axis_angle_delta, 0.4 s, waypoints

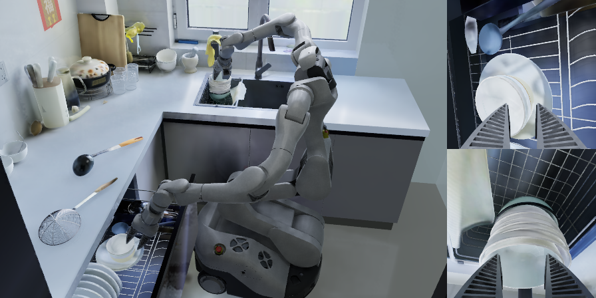R 391 -643 42, 25 -52 -82, 90 44 0, 68. L 431 515 -183, 47 5 -88, -88 -4 -47, 41. Base. Camera -248 1573 1109, 22 -79 -56, -96 -27 0

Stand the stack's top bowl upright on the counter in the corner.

right position: 0.0 -0.1 0.0; rotation: 0.75 -0.66 0.05 0.3; gripper: 8.8
left position: -0.8 -0.3 2.8; rotation: 0.02 0.74 0.68 0.7; gripper: 4.2
base: 0.0 0.0 0.0
